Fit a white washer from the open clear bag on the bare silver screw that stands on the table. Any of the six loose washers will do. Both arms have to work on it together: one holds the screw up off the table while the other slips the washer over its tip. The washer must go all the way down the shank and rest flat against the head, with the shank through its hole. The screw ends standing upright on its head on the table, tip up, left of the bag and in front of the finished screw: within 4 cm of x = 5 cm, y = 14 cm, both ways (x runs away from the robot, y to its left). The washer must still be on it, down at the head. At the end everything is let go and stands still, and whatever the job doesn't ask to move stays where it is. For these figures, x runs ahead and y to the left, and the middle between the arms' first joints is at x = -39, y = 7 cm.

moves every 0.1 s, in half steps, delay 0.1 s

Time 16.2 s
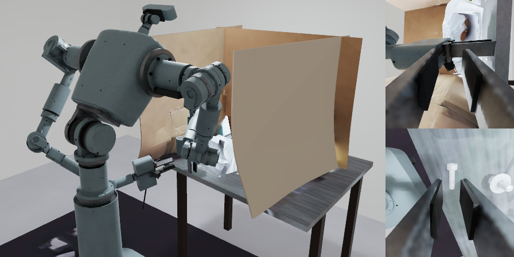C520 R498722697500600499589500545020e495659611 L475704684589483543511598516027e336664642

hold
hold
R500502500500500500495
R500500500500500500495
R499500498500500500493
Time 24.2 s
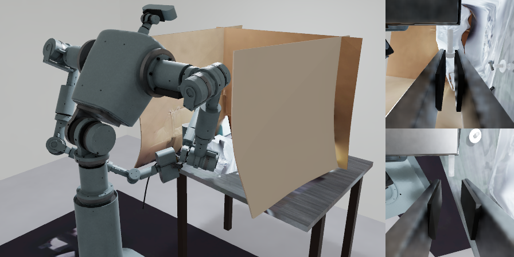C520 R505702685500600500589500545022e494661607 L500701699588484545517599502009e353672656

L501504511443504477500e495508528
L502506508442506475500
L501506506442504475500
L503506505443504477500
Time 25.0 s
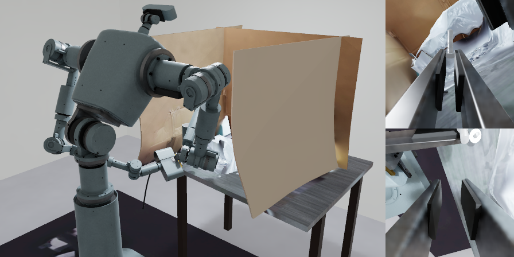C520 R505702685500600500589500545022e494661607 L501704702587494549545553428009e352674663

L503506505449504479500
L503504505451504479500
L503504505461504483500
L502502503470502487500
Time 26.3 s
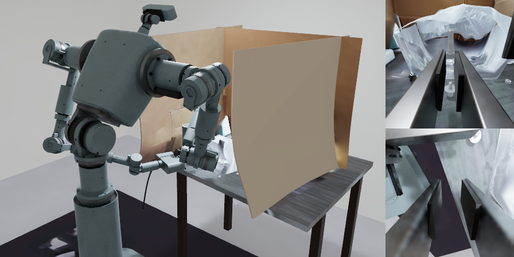C520 R505703686501600501590498543022e493661606 L502705703588500547547500412009e350674668

R521530516525532491500e487522448
R524530518531538489500e480526433
R524524518536540491500e476526422
R522514518542542492500e473524412
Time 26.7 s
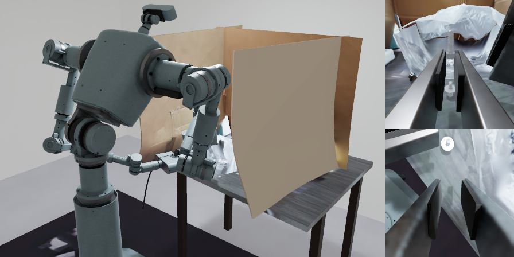C520 R511709691513596524598484513022e489666592 L502705703588500547547500412009e350674668

R518502511544542496500e472520406
R511488507546538499500e471516404
R505476504548536503500e471510404
R497466499545530507500e472504410
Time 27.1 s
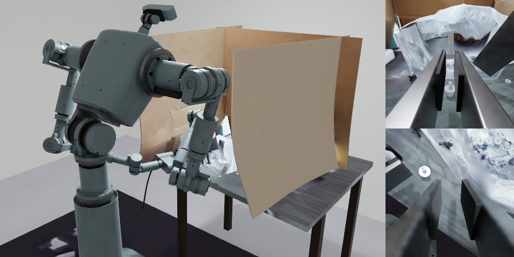C520 R514707695524585548597483481022e484670576 L502705703588500547547500412009e350674668

R493460495539524508500e475500420
R490462494534520508500e479496434
R490468494526512506500e485496449
R492482493514506504500e492496470
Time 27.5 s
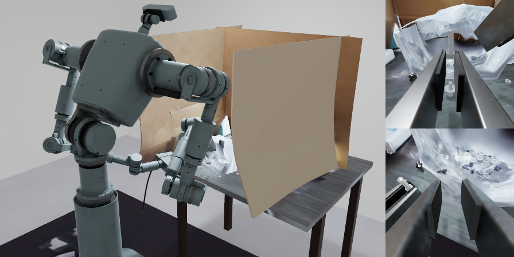C520 R513698695530568567592498461022e480670561 L502705703588500547547499412009e350674668

R498494497e497498490
hold
hold
hold
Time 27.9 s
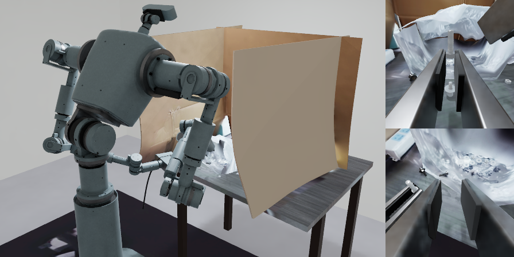C520 R512697694530567568592499460022e479669559 L502705703588500547547499412009e350674668

hold
R506498506500504500500
R512498509
R524498523501512502500e516506532
R539500533500518500500e521506550
R552508547499518498500
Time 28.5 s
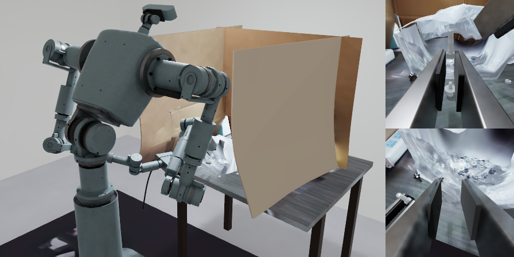C520 R518696698536567565588500452022e480670564 L502705703588500547547499412009e350674668

R557518553500520500500
R560524553501520502500e535502565
R560528553501518502500e553504562
R565530553501516497500
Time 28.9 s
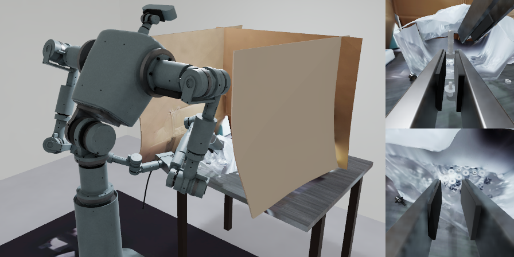C520 R530702709544567559580501440022e485669578 L502705703588500547547499412009e350674668

R562534552499516498500
R554536550500514500500e550494559
R550534548500514500500e563496554
R539536533499506498500
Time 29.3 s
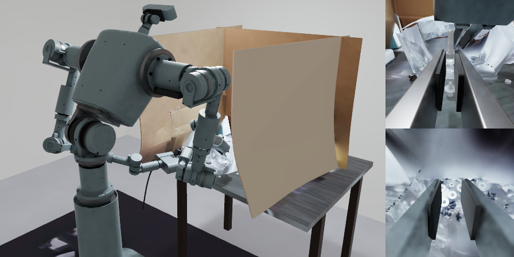C520 R541708718550567555573501432022e491668588 L502705703588500547547499412009e350674668

R522536522
R509530508
R503522501e538504499
R500510500e536504498
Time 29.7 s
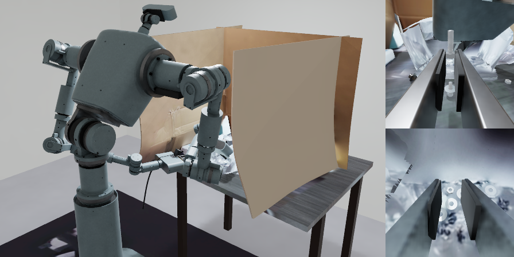C520 R544715722551567554572500431022e497668593 L502705703588500547547499412009e350674668

R504502500
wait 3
R497502499
R497504499
R497502499
R499504498e527502499
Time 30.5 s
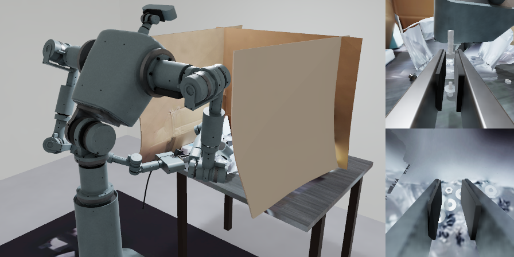C520 R545716722551567554572500431022e502669592 L502705703588500547547499412009e350674668

Re532502500
R503502501
R500502500
R500504500
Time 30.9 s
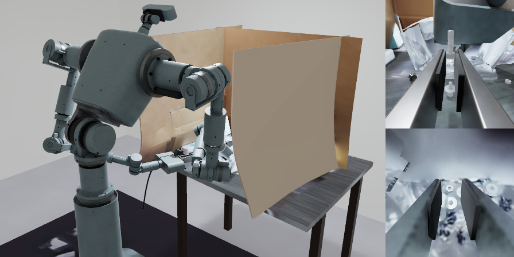C520 R544717722551567554572500431022e506669592 L502705703588500547547499412009e350674668

R500504500e522500502
R500504500e526500501
R501502502
R500504500
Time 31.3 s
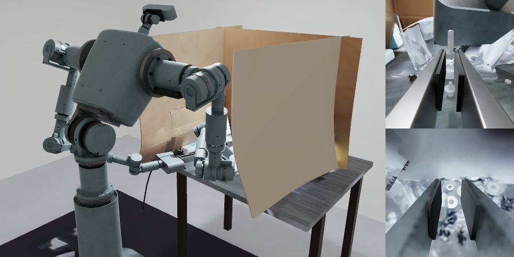C520 R544718722551567554572500431022e508669592 L502705703588500547547499412009e350674668

hold
R500504500
R500506500e520498503
R500506500e523498503
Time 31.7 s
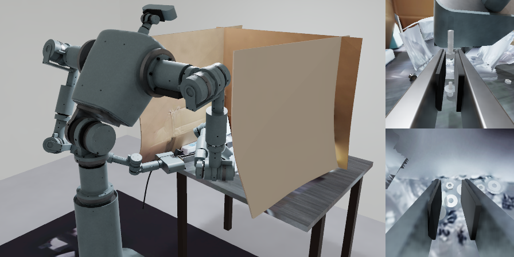C520 R544718722551567554572500431022e509669592 L502705703588500547547499412009e350674668

hold
R501502502
R500504500
R500504500
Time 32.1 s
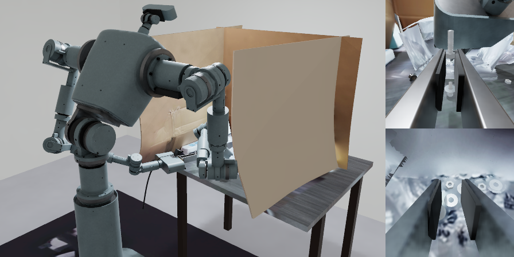C520 R544719722551567554572500431022e511669592 L502705703588500547547499412009e350674668

R500506500
R500500500
R500500500
hold
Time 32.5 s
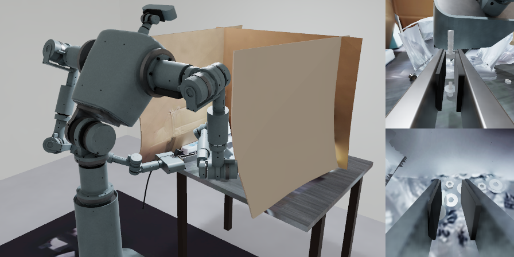C520 R544719722551567554573500431022e511669592 L502705703588500547547499412009e350674668

hold
R500500500500500500495
R500500500500500500495
R500500500500500500495
R500500500500500500495
R500500500500500500495
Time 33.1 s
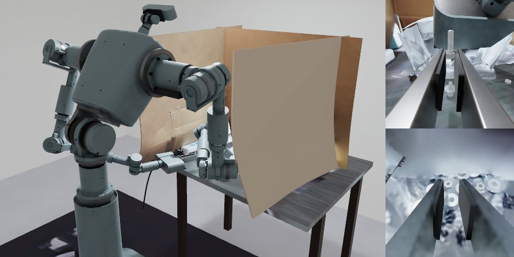C520 R544719722551567554572500431016e511669592 L502705703588500547547499412009e350674668

R500500500500500500495
R500500500500500500495
R500500500500500500508
hold
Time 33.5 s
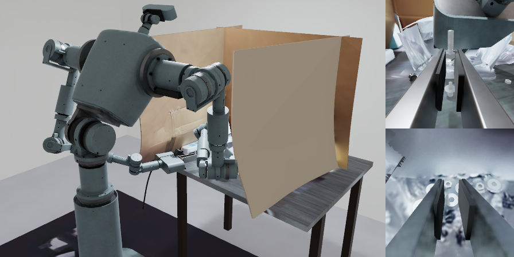C520 R544719722551567554572500431016e511669592 L502705703588500547547499412009e350674668

hold
hold
R496492498
R493484492
R482466485500498500500
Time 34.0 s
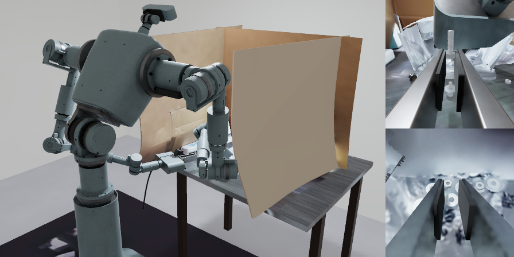C520 R544719721551567554572500431016e511669592 L502705703588500547547499412009e350674668

R473450481500496500500
R460444479500488500500
R452442477500482500500e519508469
R449444476502480499500e522508469
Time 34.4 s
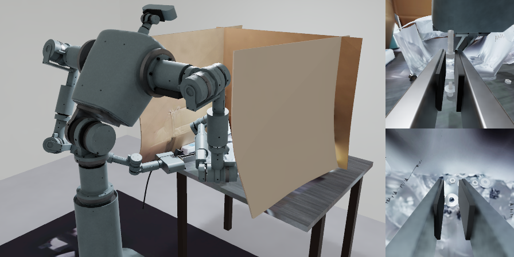C520 R536708717547568557577500437016e511670587 L502705703588500547547499412009e350674668

R449446479502480499500
R447450479500480500500
R447450479500478500500
R447452479500478500500
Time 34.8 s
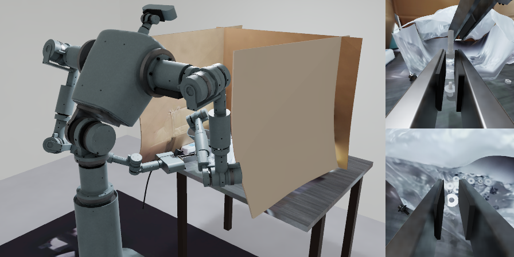C520 R526698713539567563585500448016e514671582 L502705703588500547547499412009e350674668

R446454482500478500500
R444458483502476499500
R444464483502476499500
R449478487500478500500
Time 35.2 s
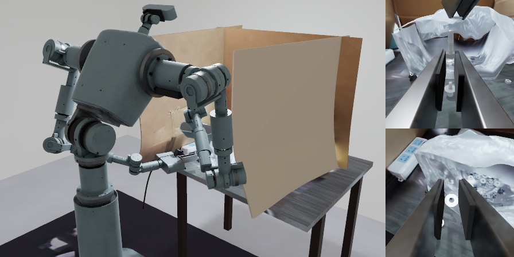C520 R512688708526567569594500465016e518672579 L502705703588500547547499412009e350674668

R454486492500480500500
R464496493499486498500
R472502495499488498500
R485508497500492500500e519498496
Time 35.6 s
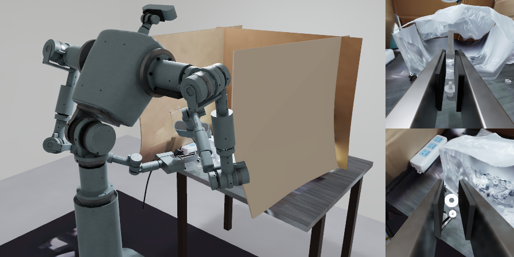C520 R504687707518568571597500476016e521672578 L502705703588500547547499412009e350674668

R496512498e519498496
R500512500
R500512500
R500510500
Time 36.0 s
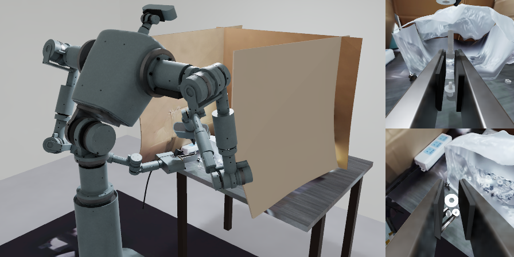C520 R503688707517567572598500478016e523671577 L502705703588500547547499412009e350674668

R500508500
hold
hold
hold
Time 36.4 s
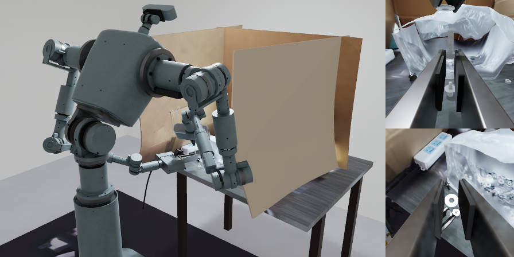C520 R503689707516567572598500478016e523671577 L502705703588500547547499412009e350674668

hold
R497500495
R494502490
R492504486
R492508486
R495510491
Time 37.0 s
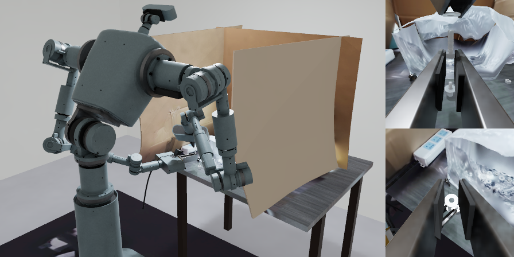C520 R502691704517568572597499478016e523672575 L502705703588500547547499412009e350674668

R498512497
R499512498e515498498
R499510498e516498500
R503504501
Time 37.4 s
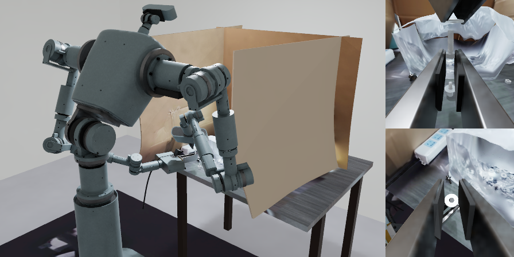C520 R502692704517567572597500478016e524672573 L502705703588500547547499412009e350674668

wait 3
R498502501
R498504501
R498504501
R498504501
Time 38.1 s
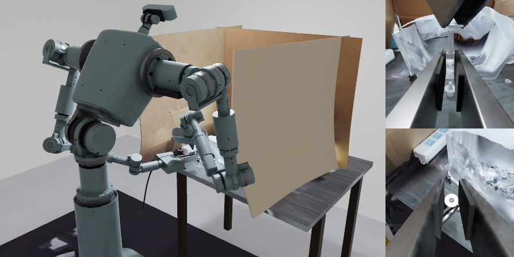C520 R502693704517567572598500478016e524672574 L502705703588500547547499412009e350674668

R500504500
R500506500
R500506500
R499504498e515496503
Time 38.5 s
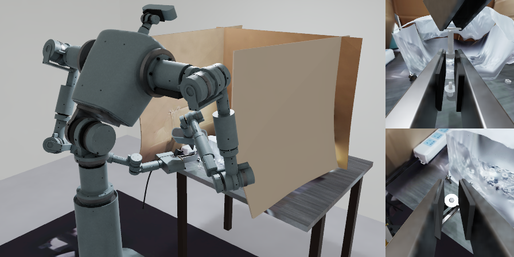C520 R501694704516567572598500478016e525672574 L502705703588500548548499412009e350674668

R499504498e518496504
R501506502
R501506502
R500504500
